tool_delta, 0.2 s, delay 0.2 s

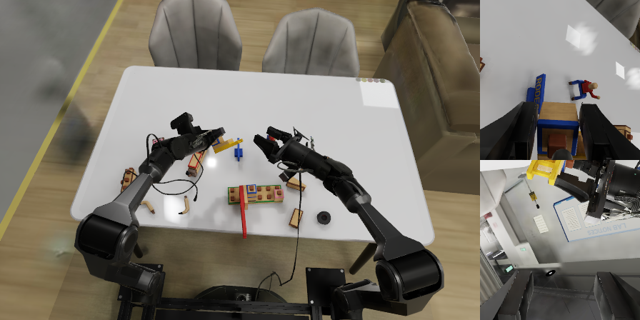R 70 642 454, -78 5 62, -58 -41 -70, 47. L -83 750 528, 42 63 65, 81 -58 3, 31. Camera 960, 0 86 51, 100 0 0

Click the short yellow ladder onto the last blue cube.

R502499500500501501501 L488472516509490541469
